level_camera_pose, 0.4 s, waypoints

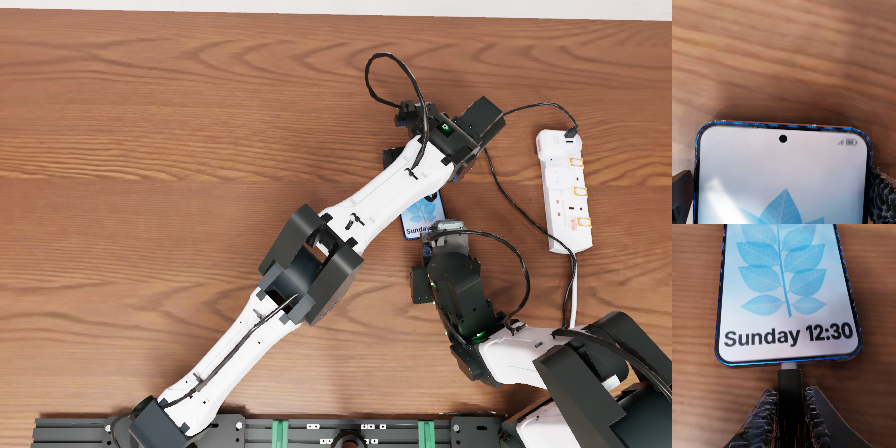R 175 885 261, -11 64 76, 99 0 14, 10. L 150 883 412, -10 91 39, 98 2 20, 76. Camera 898, 2 94 33, 100 -2 0
R544721315489564576599500514010 L538721353490591539598502520076

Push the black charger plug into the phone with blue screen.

R541718319485560579599504516000 L540726348492594533599503516035
